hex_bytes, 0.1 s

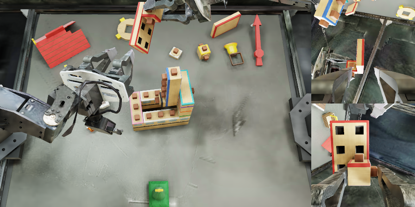R -5 515 426, -91 41 9, -42 -88 -21, 42. L -69 537 334, 45 37 81, -88 36 32, 36. Camera 839, 0 92 38, 100 0 0

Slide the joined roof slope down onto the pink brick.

8067EF81380D810800FFF800800800800800800575
